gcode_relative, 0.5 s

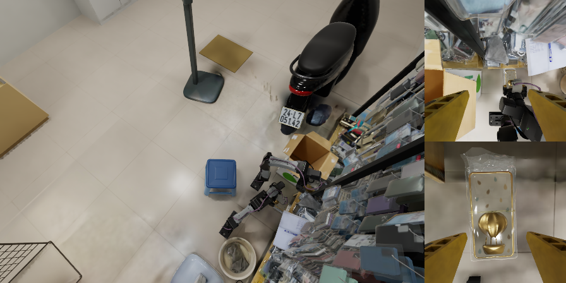R 198 165 -41, 41 -3 -91, 3 -100 5, 94. L 270 278 312, 45 1 -89, 1 -100 0, 94. Camera -58 -395 1801, -25 34 -91, 80 60 0

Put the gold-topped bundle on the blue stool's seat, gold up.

T1 G91 G1 X7.7 Y2.5 Z-11.7 A0.9 B0.1 C0.1 S94.4
